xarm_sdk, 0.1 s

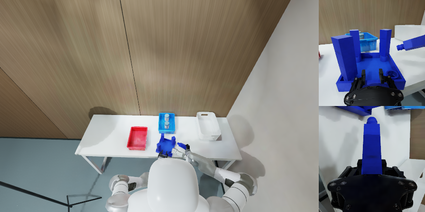R 531 -176 106, 76 2 -65, 65 -13 75, 31. L 512 25 38, 97 -26 -3, -26 -97 1, 34. Camera -64 29 1269, 69 4 -72, 5 -100 -1
right.set_servo_cartesian([530.8, -175.8, 106.1, 131.1, -6.3, 86.2])
right.set_gripper_position(368)
left.set_servo_cartesian([511.6, 24.5, 37.8, 155.1, -88.3, 9.9])
left.set_gripper_position(411)

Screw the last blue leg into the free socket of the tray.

right.set_servo_cartesian([528.9, -165.9, 120.2, 132.0, 7.0, 106.3])
right.set_gripper_position(0)
left.set_servo_cartesian([505.5, 32.1, 22.3, 178.4, -86.4, -12.8])
left.set_gripper_position(408)
